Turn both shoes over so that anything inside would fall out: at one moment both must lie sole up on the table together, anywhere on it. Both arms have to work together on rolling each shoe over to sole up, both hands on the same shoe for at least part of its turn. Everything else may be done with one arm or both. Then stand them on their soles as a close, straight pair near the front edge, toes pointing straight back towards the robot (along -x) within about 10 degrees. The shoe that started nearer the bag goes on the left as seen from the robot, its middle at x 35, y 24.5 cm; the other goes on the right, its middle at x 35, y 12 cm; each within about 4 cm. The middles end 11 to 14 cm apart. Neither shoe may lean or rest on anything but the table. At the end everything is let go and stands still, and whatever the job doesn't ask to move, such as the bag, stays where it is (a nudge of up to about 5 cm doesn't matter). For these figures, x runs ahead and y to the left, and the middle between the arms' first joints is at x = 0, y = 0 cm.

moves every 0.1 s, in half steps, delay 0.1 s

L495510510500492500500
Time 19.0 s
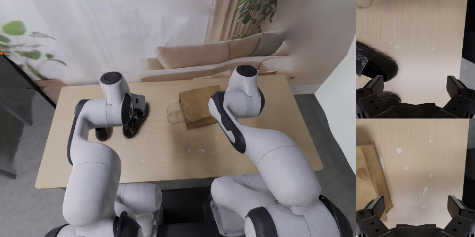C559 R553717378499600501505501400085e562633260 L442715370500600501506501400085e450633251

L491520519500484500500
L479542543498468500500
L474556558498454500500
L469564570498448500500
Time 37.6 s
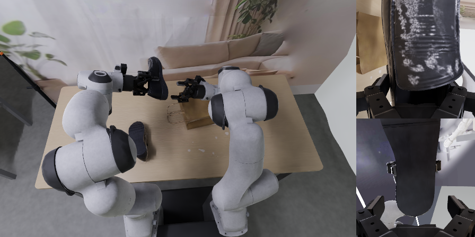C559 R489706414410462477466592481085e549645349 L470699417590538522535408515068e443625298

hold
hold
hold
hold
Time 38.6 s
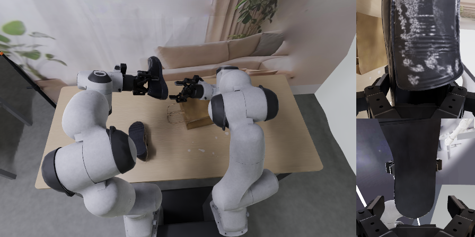C559 R485703413411462476466592480085e548644348 L470698417590537522535407515068e443625297

R431472483
R447478488
R472488496
R482492497
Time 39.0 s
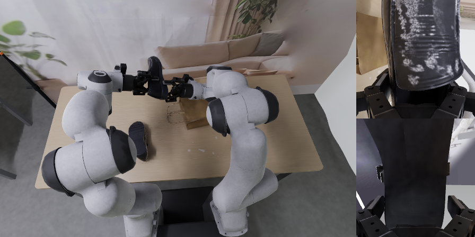C559 R473698410410462476467592480085e546640342 L470698417590537522535407515068e443625297

R490496497500502498460
R494496500500502498460
R498496500500502500460
R498500498500502500460
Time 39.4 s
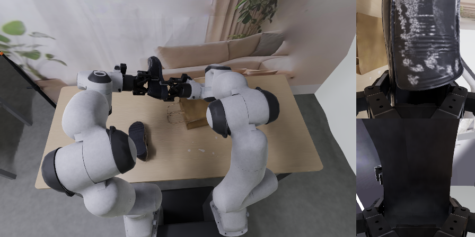C559 R471697409410463477467592481072e546639341 L470698417590537522535407515068e443625297

R498500498500502500460
R498500500500502500460
R498500500500502500460
hold
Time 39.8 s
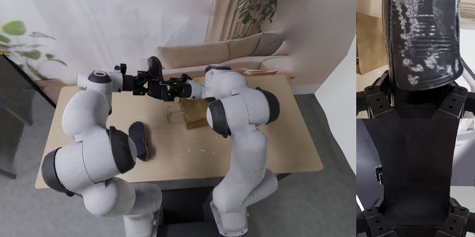C559 R471697409410463477467592481071e546639340 L470698417590537522535407514068e443625297

R498496500501500492490 L502496500500500494490
R498494500503500486490 L502492500503500486490
R498486498508500468490 L502484500508500468490
R496484498511502457490 L502482500511500457490
R496478498512502449490 L502476500512500449490
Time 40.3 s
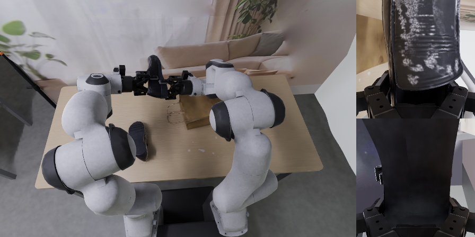C559 R472695409406477475481597484071e548635335 L470696417594523524521403511068e442626300

R496478498511502451490 L502474500512500449490
R496480498511500451490 L502476498514500449490
R496480498514500449490 L500476500514500449490
R496478498514500449490 L502474500514500449490
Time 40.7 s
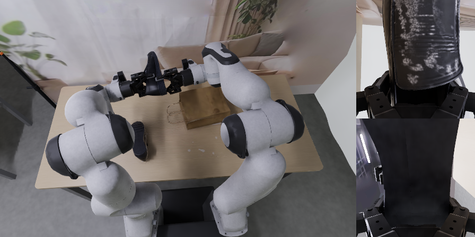C559 R472690409404516476518598493071e553628319 L470691417596485525484401502068e440628311

R496478498512500449490 L502474500514500449490
R496482498511500451490 L502478500511500451490
R496484498511500455490 L500480500511500453490
R496488498506500468490 L500484498508500466490
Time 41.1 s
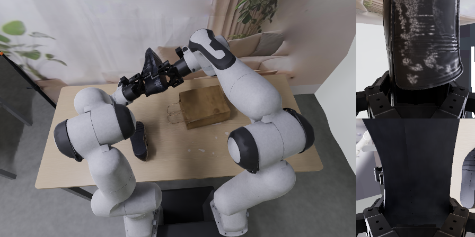C559 R472685409417551479552585502071e556626311 L470685417584450522450413494068e438633323

R496492498503500480490 L502490500505500478490
R496498498500500494490 L500496500503500492517
R496500496 L498498498502500496517
R496502496 L482514493502500498517
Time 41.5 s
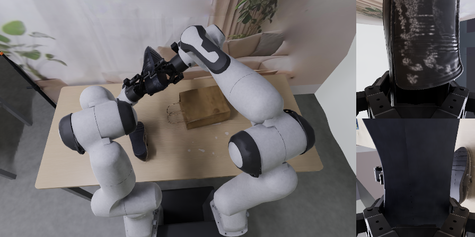C559 R472684409424562480563578505071e556625309 L470684417577439520439421491070e438637329

R496500498 L466530492500500500512
R498494500 L429562483500498502500
R498492500 L407578476504498504500
R499512484501498492490 L403568477519486515500
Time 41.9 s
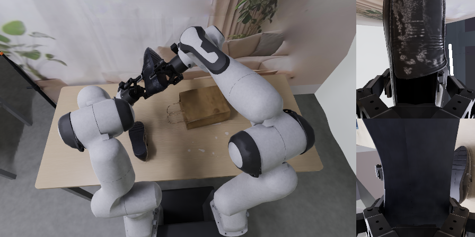C559 R471684409424562480563578504071e556625309 L461690415576438520439421489085e435639333

R502530468499496484490 L415550486534474526500
R505562432496494466490 L436524492540472531500
R508580412495494456490 L444522492538474529500
R509594398497494450490 L450524495538476529500
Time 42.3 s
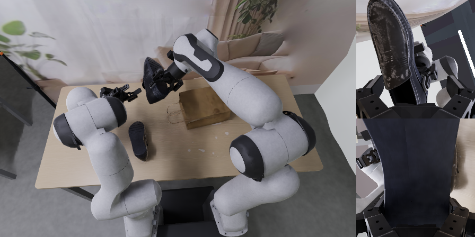C559 R472694400437574476575566505071e556625306 L444697412582447521458419458085e428644336

R509594404497494450490 L450522497540476531500
R512596407498494448490 L452516497540478531500
R512596409500494448490 L452514497540478529500
R510600412501494452490 L456514497542480529500
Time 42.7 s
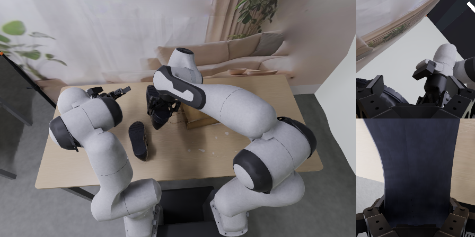C559 R474715379471591470594533509071e555625301 L433699412588458522485431429085e425644336

R510606416501494456490 L456516497544482531500
R508616434500496464490 L454516497544484531500
R506622448502496468490 L452516497542486529500
R504618472501498482490 L454516497544488529500
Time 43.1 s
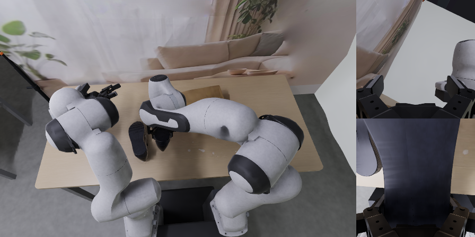C559 R476738362501595470599503513071e550625303 L424700413593470523509459409085e422644334

R501612488501500492490 L454516497544488531500
R502596502 L454516497544490529500
R502586500 L454516497542492529500
R498564500 L466516498531496520500
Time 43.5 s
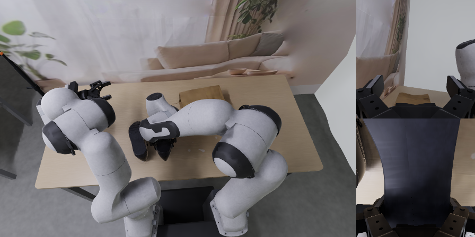C559 R477761359507595469599497513071e541628313 L414700413596482523523495403085e420645334

R498550502 L476514498519498515500
R500532502 L490514497510498507500
R502522500 L496514496
R502506500502500500514 L498510496
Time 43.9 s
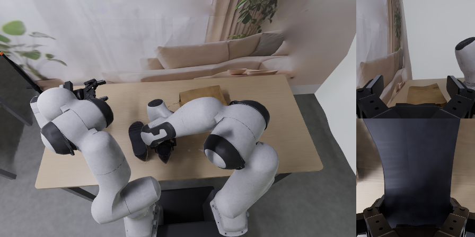C559 R477771359507595469599497513071e537631319 L410701413597488523524511404085e418646334

R502498500502500500514 L498510498
R500474506502500500514 L498508498
R499454510500500498508 L498510498
R492410524 L498510498
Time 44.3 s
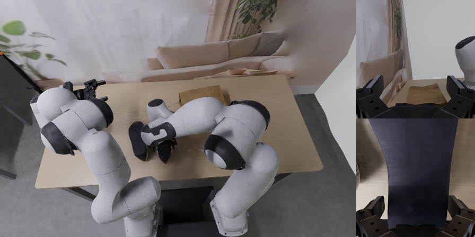C559 R476767361506595471599497513085e538630317 L410701413597487523524511404085e418646334

R486382533500498498500 L498510498
R436408532502488502500 L498510498
R392458521502482504500 L498510498
R359518510502478506500 L498506498
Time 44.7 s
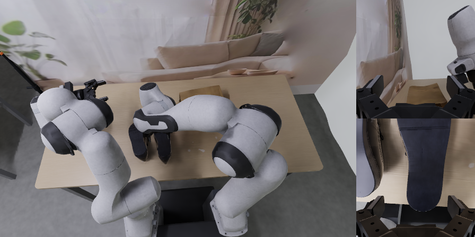C559 R467748367506596472598499519085e540629314 L410702413596488523524511404085e418646334

R367532513502480506500 L500504498
R407518514504486504500
R437510506502490502500
R478504502
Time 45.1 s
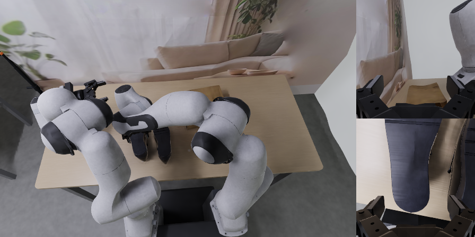C559 R441753369505597475595503532085e528636325 L410702413596488523524510404085e418646334

R496502502
R506502500
R504502498
hold
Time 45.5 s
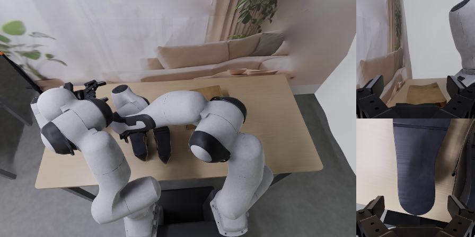C559 R440753369505597475595503532085e526637326 L410703412597488523524510404085e418646334

hold
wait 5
R500518494
R503536488
R503568480
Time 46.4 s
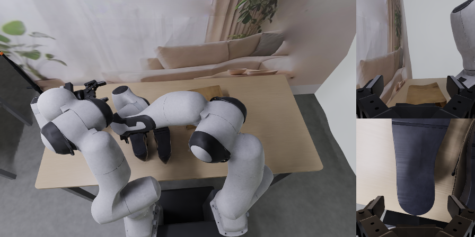C559 R441755368506597475595503532085e526638326 L410703412597488523524510404085e418646334

R503586478
R501578482
R501560486
R499532492
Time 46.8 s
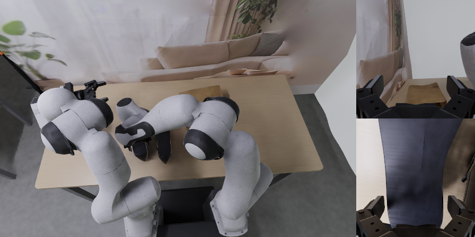C559 R442772364506597475595503533085e522641329 L410703412597488523524510404085e418646334

R500522494
R498512498500500498460
R498504500500500498460
R496500500500500500460
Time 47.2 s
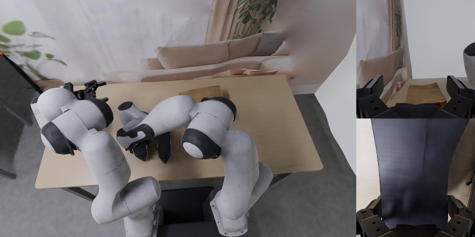C559 R442775363506597475595502533077e521642330 L410703412597488523524510404085e418646334

R498500498500500500460
R498500500500500500460
R498500500500500500460
R498480500500502500460
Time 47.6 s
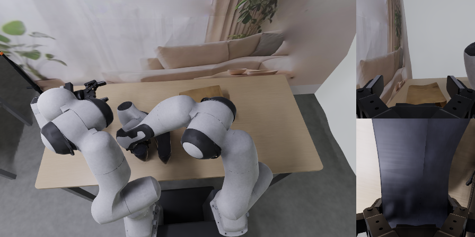C559 R442775363506597475594502533071e521642330 L410703412597488523524510404085e418646334

R498460500
R498414498
R498382496
R502366500498502502490
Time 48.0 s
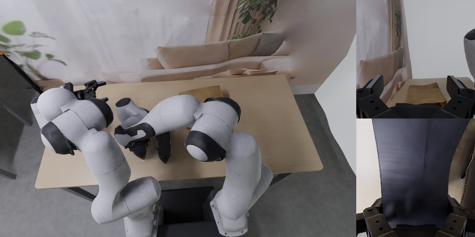C559 R442761363506597476595502532071e526638325 L410703412597488523524510404085e418646334

R504368506496506504490
R514386527493522516490
R523394544490536525490
R534416554488544529490
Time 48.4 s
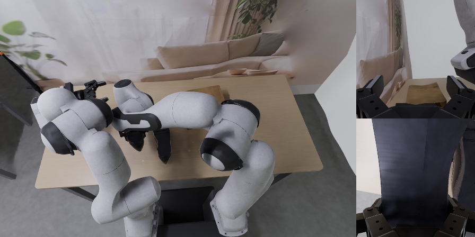C559 R443738367496596473597509521071e534631318 L410703412597488523524510404085e418646334

R533432550486542529490
R525448548482542529490
R527452552480542531490
R528454554478540531490
